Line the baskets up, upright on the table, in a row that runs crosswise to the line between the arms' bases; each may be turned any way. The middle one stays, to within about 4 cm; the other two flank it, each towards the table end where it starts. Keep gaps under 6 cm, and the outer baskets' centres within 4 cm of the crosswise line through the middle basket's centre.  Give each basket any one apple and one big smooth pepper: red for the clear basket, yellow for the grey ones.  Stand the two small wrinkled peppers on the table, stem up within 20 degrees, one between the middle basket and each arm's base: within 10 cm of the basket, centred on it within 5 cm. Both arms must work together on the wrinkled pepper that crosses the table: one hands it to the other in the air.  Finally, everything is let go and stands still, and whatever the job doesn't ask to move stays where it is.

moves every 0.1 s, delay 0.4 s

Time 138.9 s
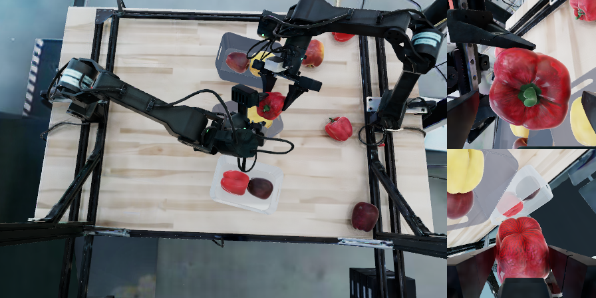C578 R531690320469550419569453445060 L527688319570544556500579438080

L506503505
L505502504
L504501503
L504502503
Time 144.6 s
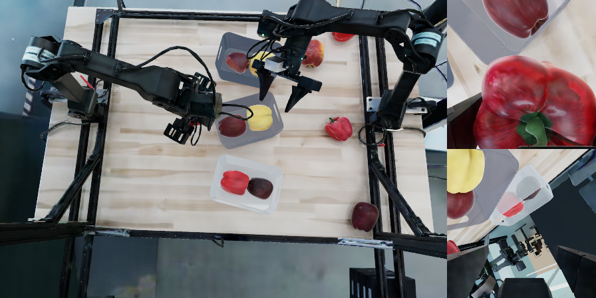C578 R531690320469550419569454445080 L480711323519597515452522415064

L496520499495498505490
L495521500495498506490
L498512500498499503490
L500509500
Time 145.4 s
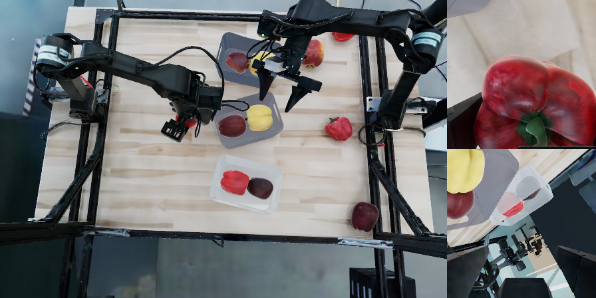C578 R531690320469550419569454445080 L472726324499600500454499411064

L500506500
L500505500
L501505500
L501505500
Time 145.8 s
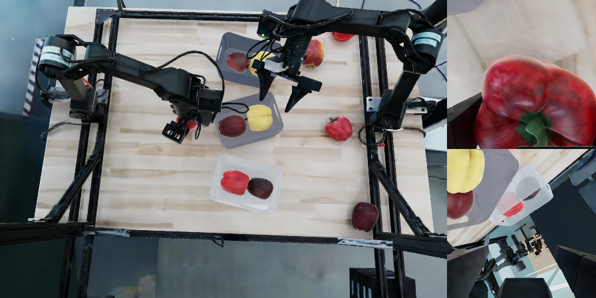C578 R531690320469550419569454445080 L472730324499600500454499411063

L500504500
L500502500
hold
hold
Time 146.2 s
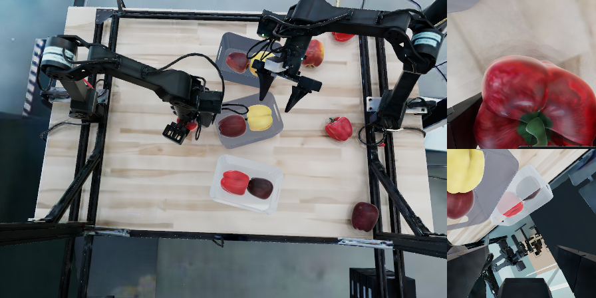C578 R531690320469550419569454445080 L472732324499600500454499411063

hold
L500500500500500500518
L500500500500500500518
L501500500500500500516
hold
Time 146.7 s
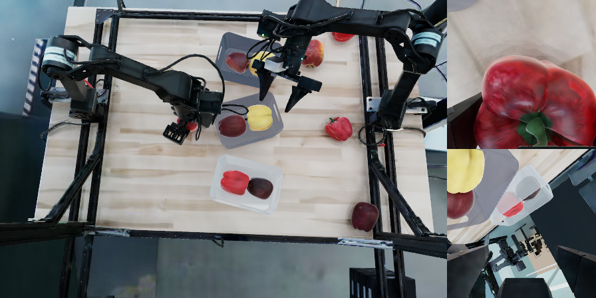C578 R531690320469550419569454445080 L472733324499600500454499411063

hold
hold
hold
L499486500
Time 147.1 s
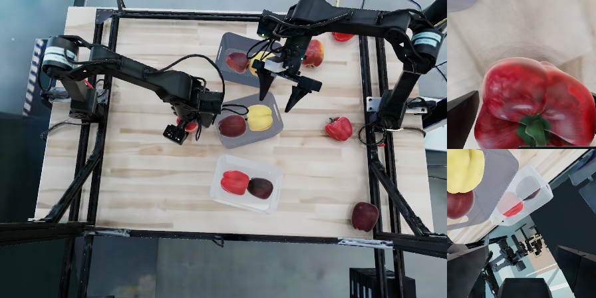C578 R531690320469550419569454445080 L472733324499600500454499411080

L499472500
L499464501499499496500
L497465501499498493500
L496468501499496486500
L495470501498494483500
L495473502498494481500
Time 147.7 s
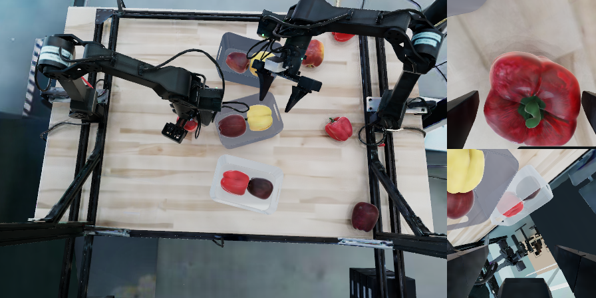C578 R531690320469550419569454445080 L472726324499600500454499411080

L495475502498494481500
L494477502497494481500
L494478503497494482500
L494479503497494482500
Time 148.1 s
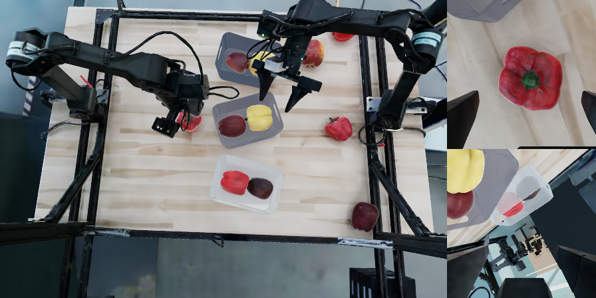C578 R531690320469550419569454445080 L471713324518598498460505409080

L493479502497494481500
L493480502496494481500
L493480502496495481500
L492480503496495481500
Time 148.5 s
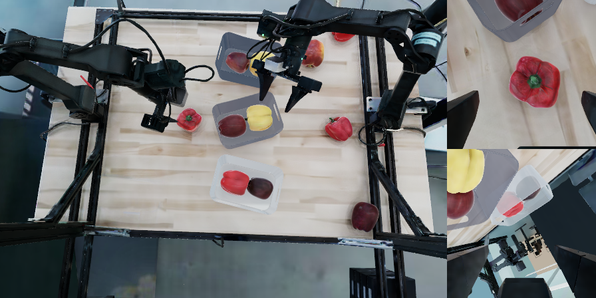C578 R531690320469550419569454445080 L469704325543590496470510405080

L492479503496495481500
L492479503496496481500
L492478503496496481500
L491478502496496481500
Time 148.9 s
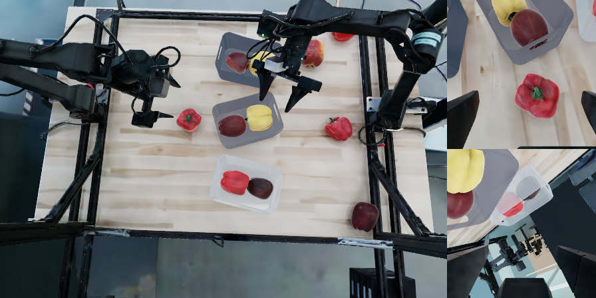C578 R531690320469550419569454445080 L466696326565575495480511403080

L491477503496496481500
L491476503496497481500
L490475504495497481500
L488472504495497481500
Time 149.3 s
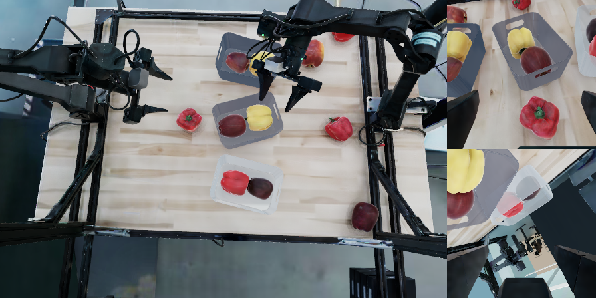C578 R531690320469550419569454445080 L463687328583555495489509401080

L487470503496498481500
L492481502498499489500
L497493501499500496500
hold
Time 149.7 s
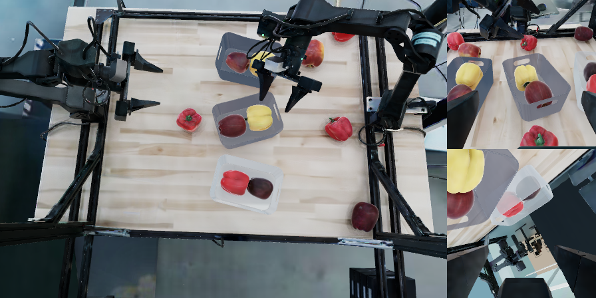C578 R531690320469550419569454445080 L460677329595532497495504400080

hold
hold
hold
R501501500500500499500
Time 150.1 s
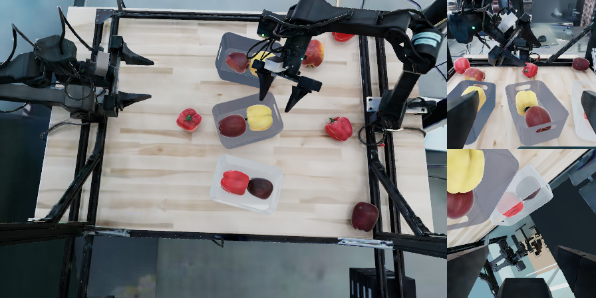C578 R531690320469550419569454445080 L457670330598517497497501400080

R504505501500502495500
R508510502500504489500
R513515503501506483500
R517519503501509478500
R521522503502511474500
R525524504502512472500
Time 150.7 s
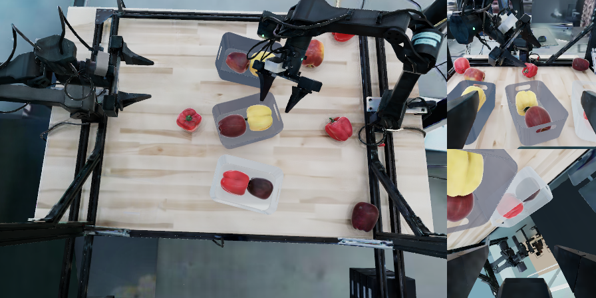C578 R532692320470551419567451444080 L457670330599517497497501400080

R529525504503513469500
R533526505504515467500
R535525505506516466500
R538524505507516466500
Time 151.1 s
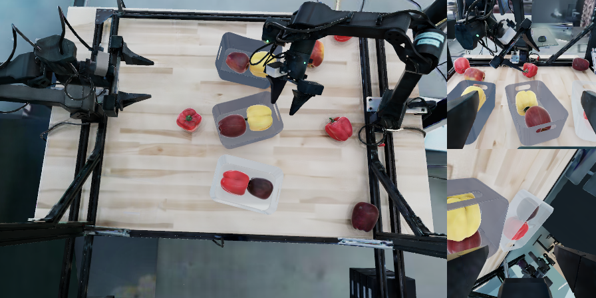C578 R540699321478560423541434437080 L457670330599517497497501400080

R538521505508516467500
R540520505508516467500
R539517505509516469500
R537514505510515471500
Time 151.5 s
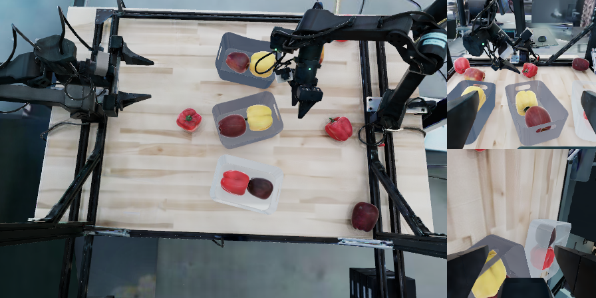C578 R553709322493571430495430429080 L457670330599517497497501400080

R535512505510513474500
R532510504510512477500
R528507503509510481500
R522505503507508485500
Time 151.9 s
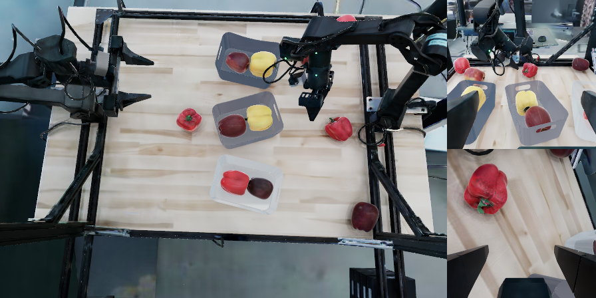C578 R569716324513577437451450428080 L457670330599517497497501400080

R516503502505506488500
R509501501503503493500
R504501500502501497500
hold
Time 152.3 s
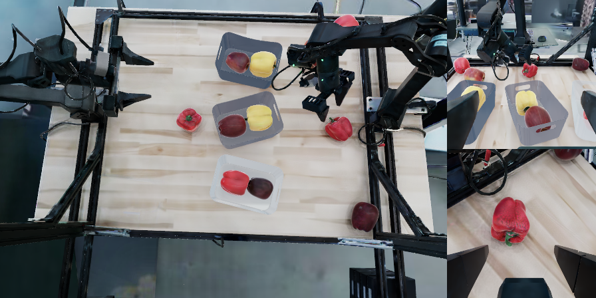C578 R581720325528578444429477433080 L457670330598517497497501400080

hold
hold
hold
R503504497
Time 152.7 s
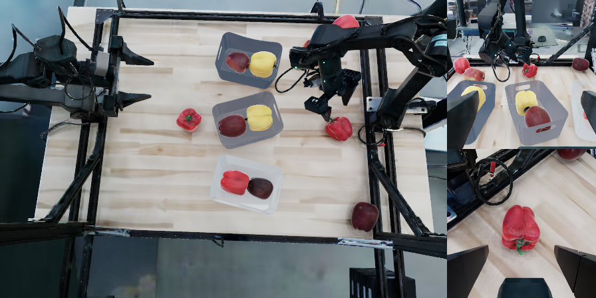C578 R584720325533577445425486435080 L457670330599517497497501400080

R504509494
R506512492
R505511492
R505510493
R504509494
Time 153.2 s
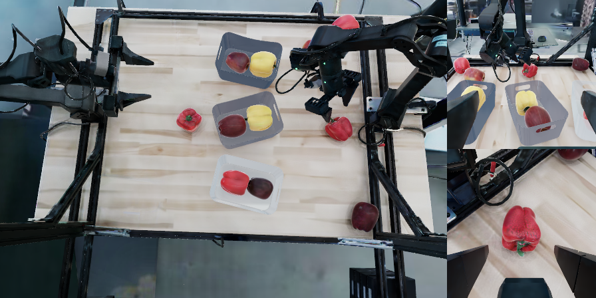C578 R585721324533577446425486435080 L457670330599517497497501400080

R504507494
R503507495
R502506495
R502506496
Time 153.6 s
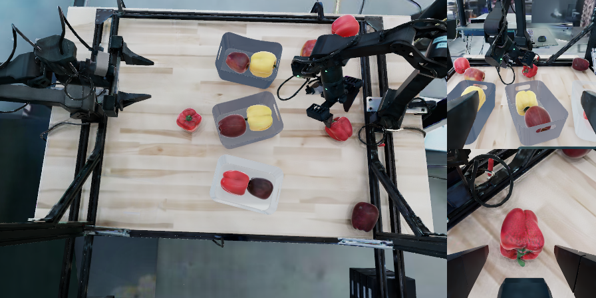C578 R587726322533577446425486435080 L457670330599517497497501400080

R502506496
R502505496
R502505496
R502504497
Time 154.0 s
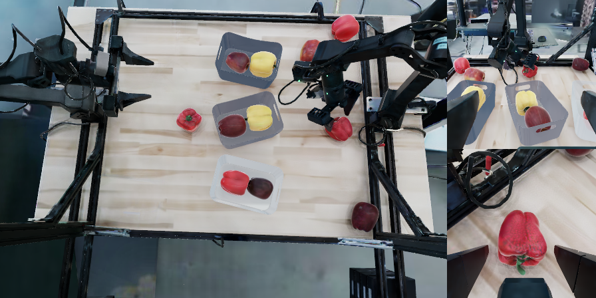C578 R588728320533578446426486435080 L457670330599517497497501400080

R501504498
R501504498
R502504497
R502504497
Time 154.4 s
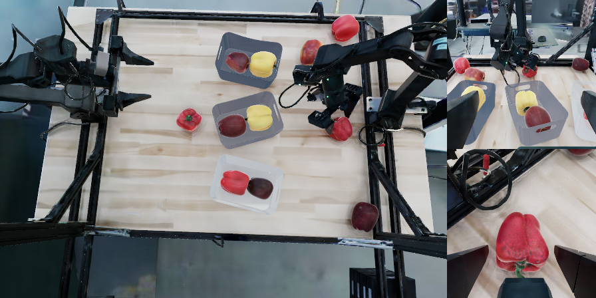C578 R589730318533578446425486435080 L457670330599517497497501400080

R501504497
R502504497
R502504497
R502504497
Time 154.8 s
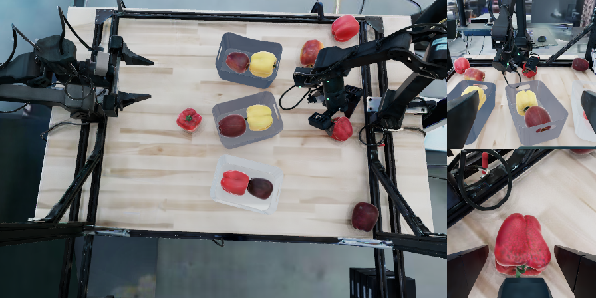C578 R590732317533578446426486435080 L457670330599517497497501400080

R501503497
R501502498
hold
hold
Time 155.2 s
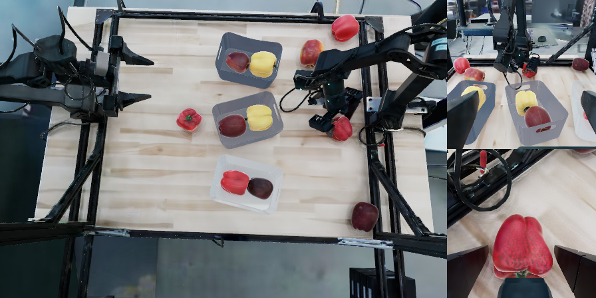C578 R590733316533578446426486435080 L457670330599517497497501400080

hold
R500500500499500500460
R500500500499500500460
R500500500500501500460
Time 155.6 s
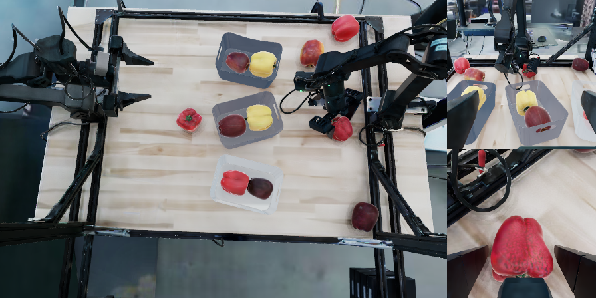C578 R590734316533578446426486435080 L457670330599517497497501400080

R500500500500500500460
R500499500500500500460
R500500500500500500460
R499494500
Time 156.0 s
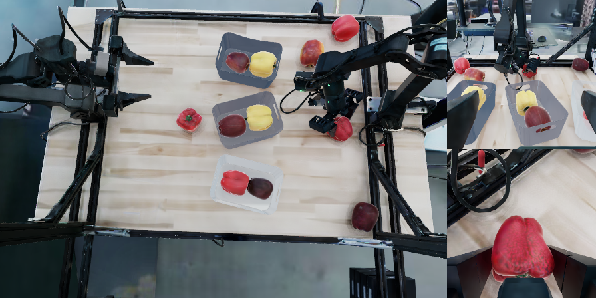C578 R590734316533577446425486435059 L457670330599517497497501400080

R500488500
R500484500
R501484500
R500487500
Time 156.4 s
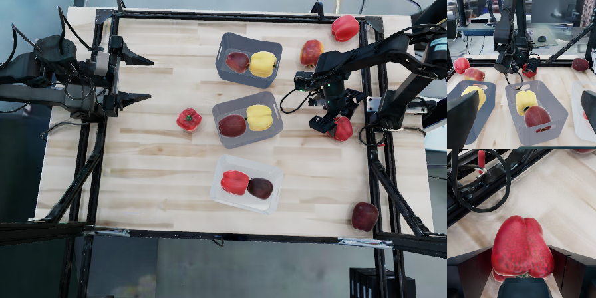C578 R590734316533577446425486435059 L457670330599517497497501400080

R500487500
R500486500
R500485500
R500485500
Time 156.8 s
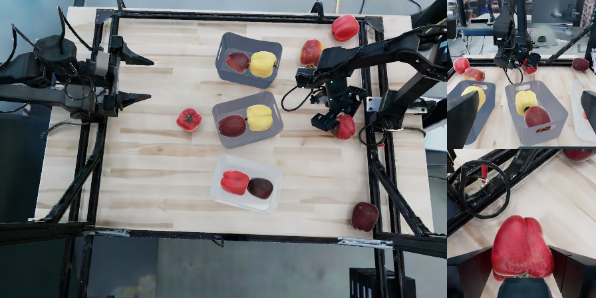C578 R591728316533577446425486435059 L457670330599517497497501400080

R500487500
R500493500
hold
hold
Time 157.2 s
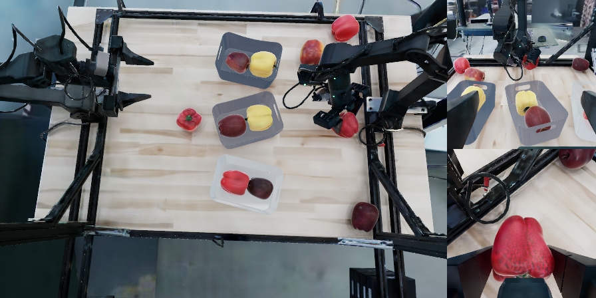C578 R591723316533577446425486435059 L457670330599517497497501400080

hold
hold
hold
hold
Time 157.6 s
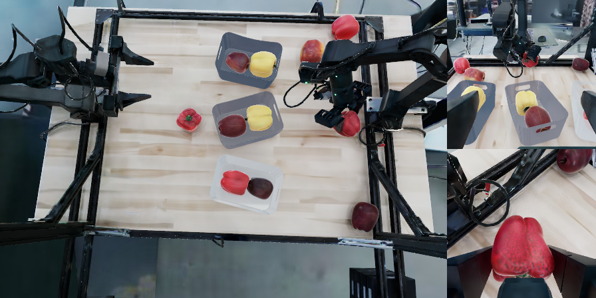C578 R591720316533577446425486435059 L457670330599517497497501400080

hold
R499501500500499502490
R496505501501497508490
R492509501502493515490
R488512502503488522490
R483513503505485528490
R478512504507483533490
R473509505509481536490
R470505505511479538490
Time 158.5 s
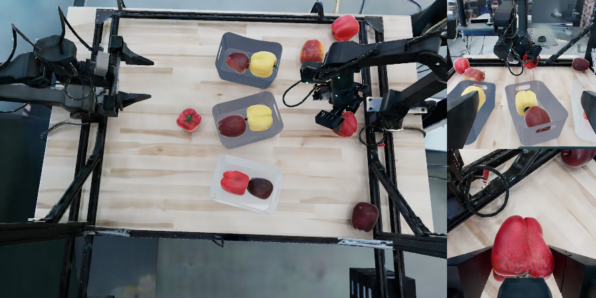C578 R588723316525583449432477430058 L457670330599517497497501400080

R469500504512478538490
R469495503513479537490
R470489502514481535490
R473486501514483533490
